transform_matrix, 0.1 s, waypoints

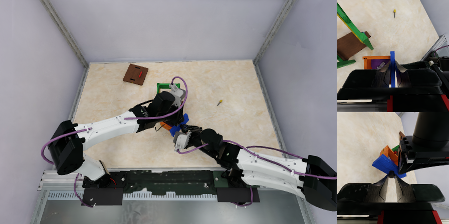R 205 -68 141, 62 71 -32, 66 -27 70, 20. L 250 -61 153, 45 -65 -61, -62 -72 32, 13. Camera -108 -19 862, 48 3 -88, 0 -100 -3
right matrix: -0.413 0.663 0.625 0.205 0.648 -0.268 0.713 -0.068 0.640 0.699 -0.319 0.141; gripper: 0.020
left matrix: 0.645 -0.621 0.446 0.250 -0.238 -0.717 -0.655 -0.061 0.726 0.316 -0.610 0.153; gripper: 0.013

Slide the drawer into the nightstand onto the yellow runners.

right matrix: -0.241 0.748 0.619 0.206 0.551 -0.420 0.721 -0.068 0.799 0.515 -0.311 0.142; gripper: 0.015
left matrix: 0.643 -0.611 0.461 0.253 -0.235 -0.731 -0.641 -0.058 0.729 0.304 -0.613 0.153; gripper: 0.001
